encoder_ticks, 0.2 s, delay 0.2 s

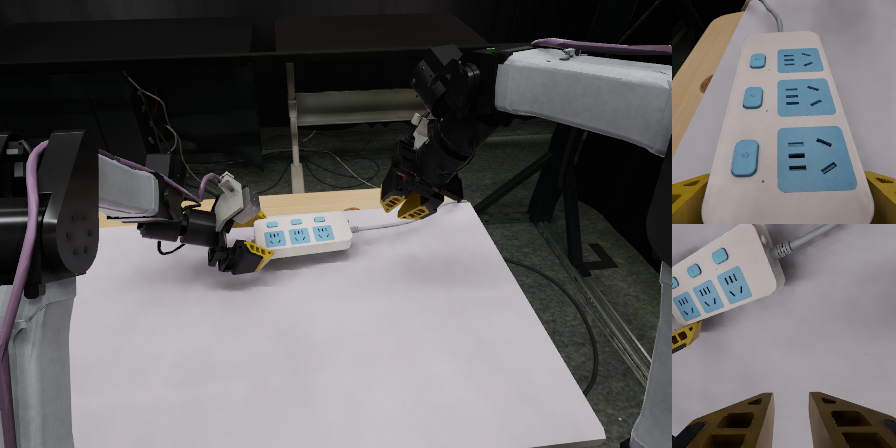R joints 18 108 97 -58 -19 33, 395 -96 162, 22 41 -89, -15 -88 -44, 17. L joints -3 129 86 -20 61 71, 467 110 61, 17 -89 -43, -98 -10 -18, 69. Camera -106 51 550, 77 -9 -63, -11 -99 0
2249,3277,3149,1383,1832,2424,17,2011,3512,3024,1822,2740,2858,69

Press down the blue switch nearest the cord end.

2294,3401,3224,1472,1757,2529,0,2053,3639,3178,1453,2815,3103,58
